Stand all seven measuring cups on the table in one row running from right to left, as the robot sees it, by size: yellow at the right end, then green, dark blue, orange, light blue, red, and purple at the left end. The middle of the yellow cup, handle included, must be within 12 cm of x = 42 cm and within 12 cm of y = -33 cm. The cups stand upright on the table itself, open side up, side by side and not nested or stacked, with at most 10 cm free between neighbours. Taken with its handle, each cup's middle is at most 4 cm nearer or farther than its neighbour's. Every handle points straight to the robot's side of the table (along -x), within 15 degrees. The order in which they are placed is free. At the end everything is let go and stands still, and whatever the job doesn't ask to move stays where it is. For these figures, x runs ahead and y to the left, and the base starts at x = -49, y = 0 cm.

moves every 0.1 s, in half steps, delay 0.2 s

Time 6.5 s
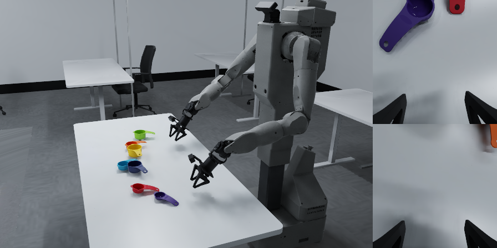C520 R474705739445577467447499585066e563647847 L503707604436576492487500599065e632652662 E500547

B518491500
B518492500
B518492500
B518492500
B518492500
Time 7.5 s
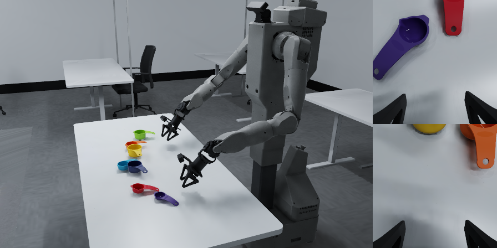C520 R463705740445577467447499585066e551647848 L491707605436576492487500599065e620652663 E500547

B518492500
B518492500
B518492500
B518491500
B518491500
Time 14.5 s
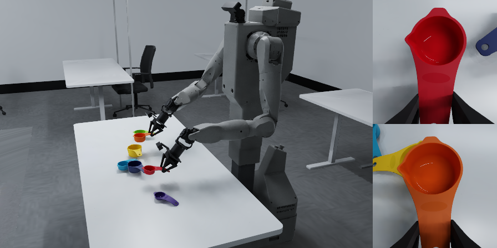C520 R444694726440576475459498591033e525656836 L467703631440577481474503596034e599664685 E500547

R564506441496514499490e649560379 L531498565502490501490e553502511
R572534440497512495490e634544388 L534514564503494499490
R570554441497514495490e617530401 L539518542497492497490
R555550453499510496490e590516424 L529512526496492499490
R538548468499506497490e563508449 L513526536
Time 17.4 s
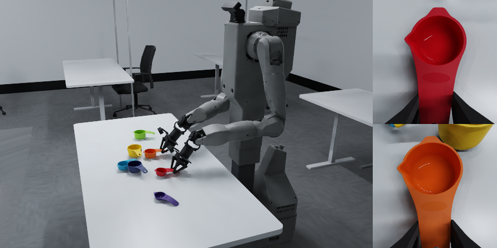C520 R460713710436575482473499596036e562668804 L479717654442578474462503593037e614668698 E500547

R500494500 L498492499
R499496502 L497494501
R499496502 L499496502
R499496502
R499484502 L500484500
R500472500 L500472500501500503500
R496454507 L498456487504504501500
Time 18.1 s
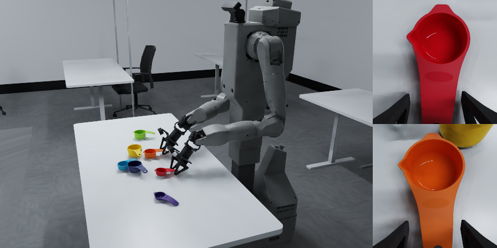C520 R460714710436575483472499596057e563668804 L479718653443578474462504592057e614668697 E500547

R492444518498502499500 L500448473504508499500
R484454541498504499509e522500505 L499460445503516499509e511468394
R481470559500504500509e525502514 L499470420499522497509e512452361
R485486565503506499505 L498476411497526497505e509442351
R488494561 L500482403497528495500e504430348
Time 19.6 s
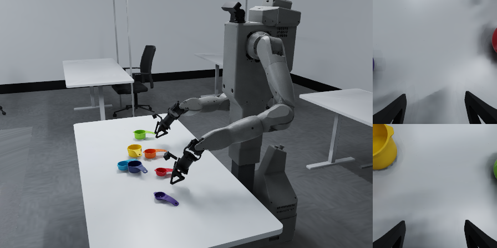C520 R448702748436576490485501599065e569670818 L479709613447584507514500599065e608637642 E500547

R481498563502508501500e511498512 L493490432499522497500
R481498563500508500500e511498510 L491486425496520499500
R485500558501508498500 L489484431496520499500
R489498545 L490486440498516499500
R488496536500504500500 L488484452498512499500
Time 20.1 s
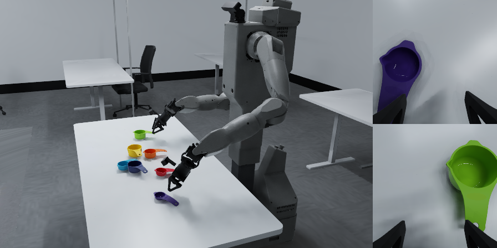C520 R442702766436577496494500600065e570670823 L480709597453586517535501594065e598629635 E500547

R492496525 L490490478500506500500
R493498521 L491496489500506500500
R494496519500502500500 L494498487500508500500
R495496522 L499504485501508498500
R493496521502504501500 L493494483500506500500
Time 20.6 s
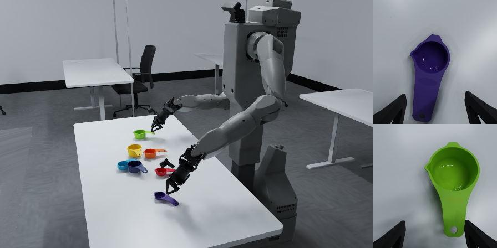C520 R440702771436577497496500600065e570670825 L479708589455587519542501591065e590626634 E500547

R494498517 L493492483500506500500
R495498515 L494494485500506500500
R494496517500502500500 L496496488500506500500
R494498517 L494496492
R497498510 L495496496
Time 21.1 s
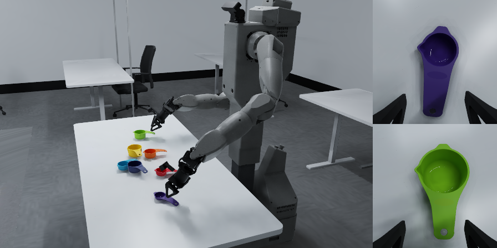C520 R439702776436577499498500600065e570670826 L479708584456587522546501589065e585624635 E500547

R499498504 L496496501
L499498504
L499500504
hold
L499498504
L499496504
hold
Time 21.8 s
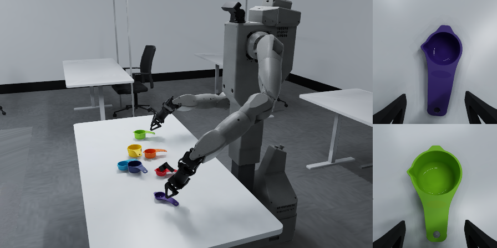C520 R439702777436577499498500600065e570670827 L479708583456587522547501589065e582624635 E500547

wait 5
R493512502 L496514507498502499500
R484528503 L494530513
R484532505 L491536516
R489524503 L491534514
R492516498 L492526504
R494514498 L494520498
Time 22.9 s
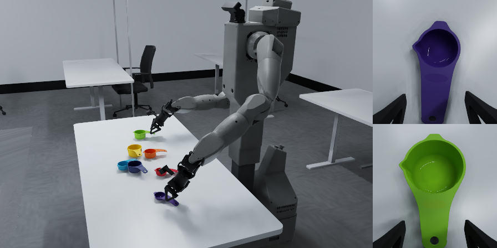C520 R438709778437578499498500600065e569670828 L478714586457588522548501588065e579626638 E500547

R494506500501500503460 L494508498500500500460
R493498502501500503460 L493500502500500500460
R494492500501500503471 L493494502500500500471
R494492498499502502491 L496494501500500500487
R494492498499502502491 L497496501500500500487
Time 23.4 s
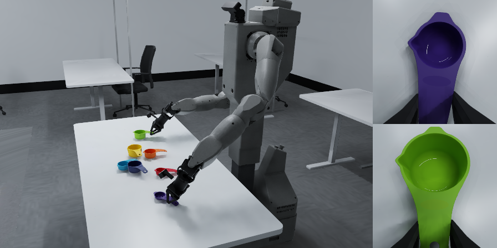C520 R438712778437577499498500600032e568670828 L478717585457588522548501588036e576627640 E500547

R495492496499500502491 L497496501500500500487
R496478499 L498480499
R496464501 L498464499
R500456494500496500490 L501458511499496502490
R501456490500494500490 L511462512499488502490
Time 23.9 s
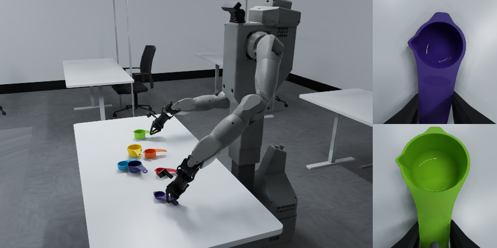C520 R437711778436577499498500600032e568670828 L477716587458588523548500588036e577627640 E500547

R501472492 L520482502498490499490
R499488496 L521502501
R501496498 L512504495
L505500497
L503498497
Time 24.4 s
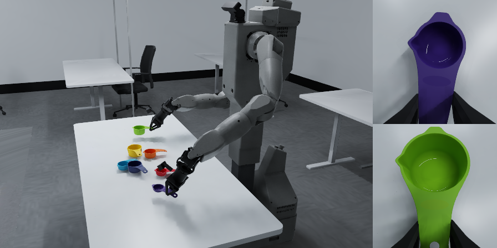C520 R437704777436576497495500600032e568670829 L477709588456587520544501590035e586626636 E500547

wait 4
R502498494500494500490 L505496516503490499490
R505498491499490502490 L508492534503478499490
R506496489499486502490 L516498554503472499490
R504498499502492501490 L522504535501482496490
R505496497502490501490e482490542 L524508542501480496490
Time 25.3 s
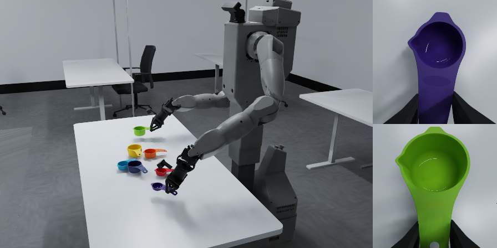C520 R438704775436577494491500600032e567670831 L476708593454587516534501594035e591628636 E500547

R508498488500486500490e479488552 L518500548501468498490
R506496489499482502490 L518494567502464501490
R496492501503488503490 L528510576501464496490
R500492494501488503490 L528514581503462497490
R505498485499486502490e469482549 L523516590505464497490
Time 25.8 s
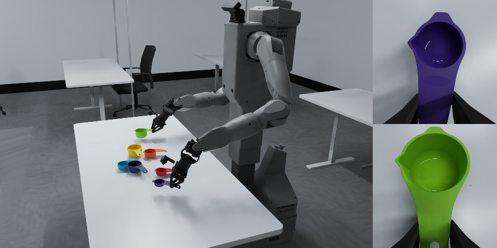C520 R440705772438577486479500598032e564668840 L480706601452588502508502600035e604634639 E500547

R509504484499486502490e466480554 L521516597507464498490
R501510498501490503490 L517520590507470498490
R491512510503496503490 L514518578506472500490e524526537
R496516499 L513518563504476499490
R502520494502496501490e477486526 L510508535500478500490
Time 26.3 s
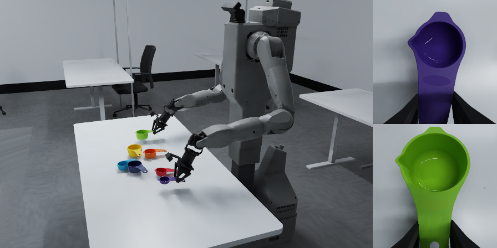C520 R442706768439577480469501595032e559665848 L485710618455589488475501597035e613648653 E500547

R501512498e475484530 L503502518499486502490e504506514
R494502506 L497514528504494501490e504494495
R482496517 L498518520
R492500504 L501510498498494499490
R500504500e486488516 L500504494499494502490
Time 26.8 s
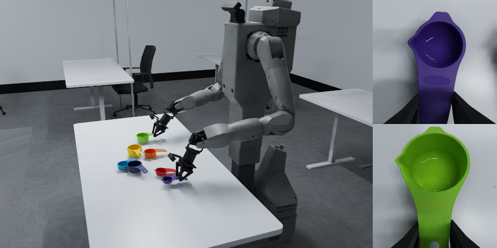C520 R442710767439577479467500594032e554664852 L488715629458589484463499593035e616651657 E500547

Re483486520 L498504499e501476471
R496500505 L496508505e500468460
R490500511 L503512499
R496504505 L499502477
R497504503 L499506489e496476473
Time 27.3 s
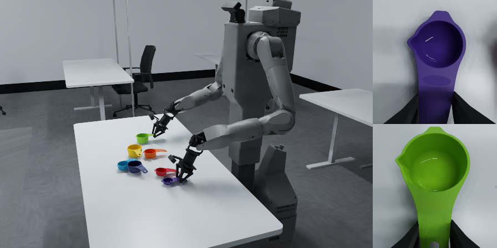C520 R443712766440577478466500594032e552662854 L488717630458589484461499592035e616649655 E500547

Re489490513 L497500495e496478475
Re489490513
R499498504 L503498491
hold
hold
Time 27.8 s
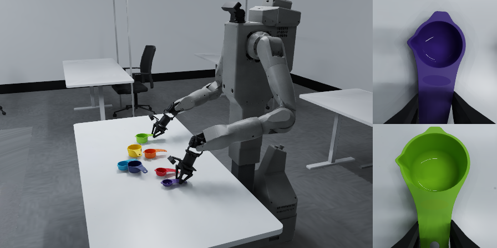C520 R442712766439576479467500594032e551662855 L487717626457588482460500592035e615645650 E500547

hold
R499498502500500500528 L500498500500498500523
R499500502500500500527 L500498500500498500523
R499498502500500500520 L501500503500500500517
hold
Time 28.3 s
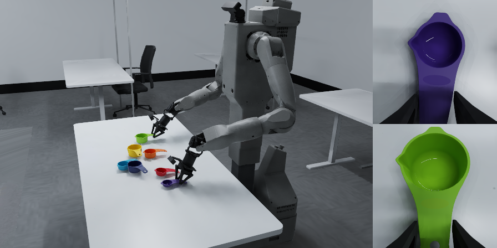C520 R442712767439576479467500594047e551662855 L487717626457588481460500592047e615645650 E500547

L501496498
L501496498
hold
R500486500 L500484500
R500474500 L500472500
R500466500 L496450501498502499500
R501464498 L491428503497506501500e502456454
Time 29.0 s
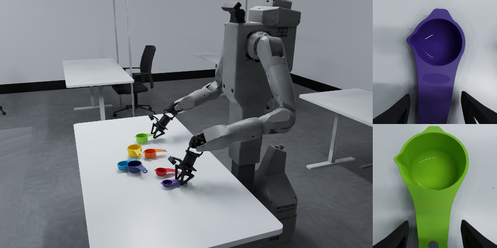C520 R442711767439576479467499594058e550661856 L488717627458589481460500592057e616644649 E500547

R503480499e489490513 L492446499e500448448
R499478489e484490505 L475446492495516503509
R491466482 L452436499494530506509
R478458465500498500485 L439448507497536509505e461438445
R476458446499496497485 L438466509497536509500e454440449
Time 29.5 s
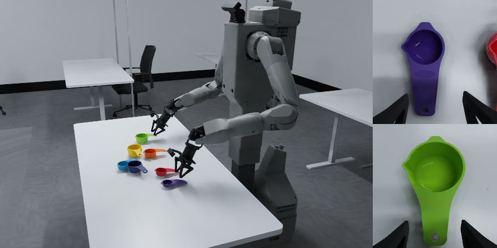C520 R442706767439577480467498594058e548661856 L484706630455588487472500596064e614637642 E500547

R475470435499496497492 L436478508497540509500e450448460
R478480434499496496500e452494453 L432476496494540511500
R479488436499496496500e451492457 L430474502496540511500
R471484440501496496500 L429472506498536512500
R466484443503498499500 L434478510499536510500
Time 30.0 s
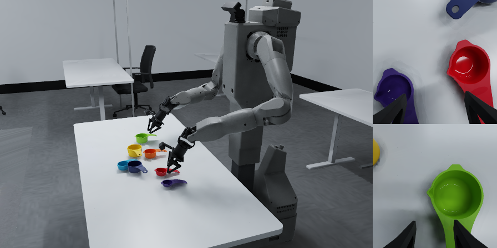C520 R438701755443579478464500593042e541661847 L472704637448586502503499600065e605629634 E500547

R473488434501496498500 L436482510499536508500
R480492432499494496500e452484453 L434484516501536509500
R477494436499496496500e449480456 L430482521503536511500
R469486439501496496500 L432482520503536509500
R464484450 L437484517502534507500
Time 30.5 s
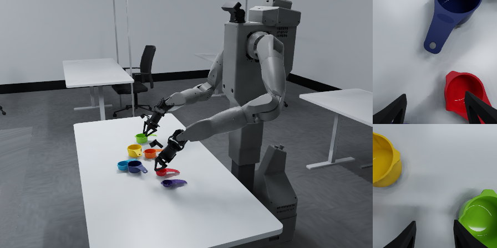C520 R433701739448582477460500592042e531659835 L458703640447581523539500592065e590624634 E500547

R480484458 L455484510500520506500
R493492464501496498500 L458482512502518507500
R495500469e471482486 L466490514503520505500
R494500473e467478491 L471498505499518502500
R484486478 L469490511501516504500
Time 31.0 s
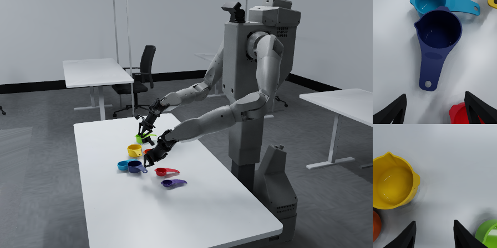C520 R428701731449583478459499591042e523656827 L448702644450579536559500581065e578624637 E500547

R481484494 L476488509501508503500
R488490492500500500500 L481490506501506503500
R496496488e479484499 L485494506501510503500
R496498486e475480498 L485496506501512503500
R490490484 L481492506501510503500
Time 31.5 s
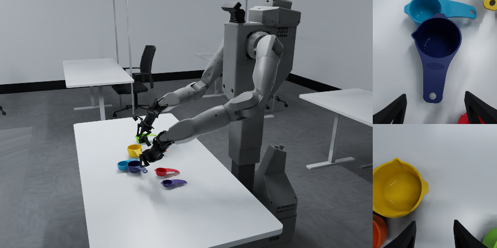C520 R426699728449583477459500591042e519654826 L444702645452577541566501576065e571623639 E500547

R482486490500500500500 L478490510501510503500
R489492490 L483492507500506500500
R496494494 L490492505
R503494492e489490503 L495492503
R504496493e491490503 L498496499
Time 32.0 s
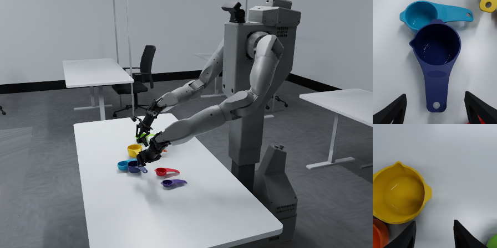C520 R424699726450584477458500591042e516652825 L441702646454577545571501571065e566623642 E500547

R499492496 L500496500
R493492502 L500496500
L498494499
L498494499
L498494499
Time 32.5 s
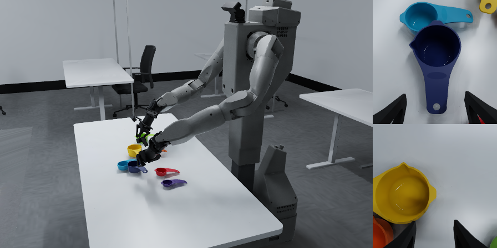C520 R424699724451584476458501591042e515651825 L441702646454577545571500571065e566623642 E500547

R498496499
R498496499
R500496500
hold
hold
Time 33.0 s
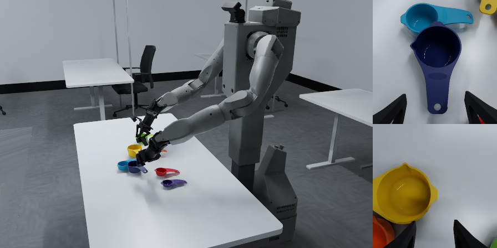C520 R424699724450584476458500591042e514650824 L440701646454577545571501571065e566623642 E500547

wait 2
R475502486 L497510509
R448506472 L490520518501502503500
R452498478 L492518516
R465496472499502502500 L495520515
R470516469 L498524506
R481536481e479478474 L499526502
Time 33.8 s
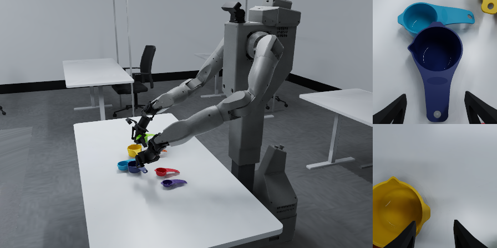C520 R417701722451584478458500591042e510648820 L439704648454576546572501570065e564624644 E500547

R493532489e485484489 L501526503
R497526495 L501522504
R489520501 L501520504
R496514501501500503460 L501512503500500500460
R501502496502500501460 L501506503500500500460
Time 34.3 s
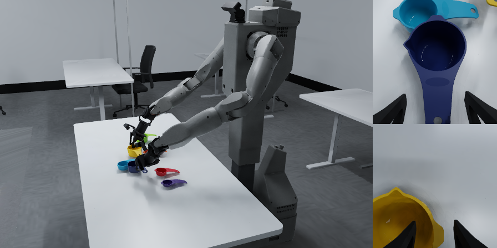C520 R415709719451584477458500591042e508645815 L439709648454576546572501570065e561626647 E500547

R502496494500500500474 L499502502500500500471
R503496492500498500485 L499500502500500500489
R501498496500498500486 L499500502500500500489
R501496496500500500487 L499500502500500500489
R501496498500500500487
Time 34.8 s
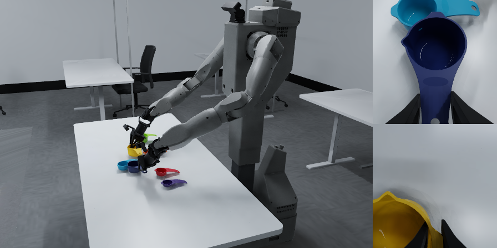C520 R414711719450584478459499591015e507645815 L439710649454576546572501570033e561626647 E500547

R501470498 L501466503
R501444498 L501432503
R499422502497496501490 L499406515499496502490
R497416509497494501490 L504398506499490502490
R492450518e481482532 L504430495499494502490
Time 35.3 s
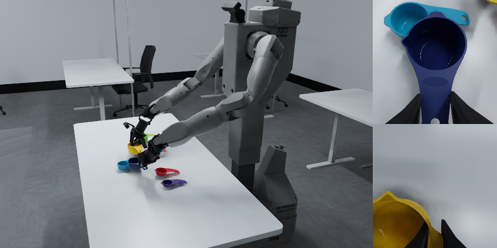C520 R415705718450584478458499591015e507645815 L439705653456577546572500569033e563625645 E500547

R492480512e486484518 L504472493
R494494506 L504498489e504504501
R496498505 Le503506505
L503502505
L500496500
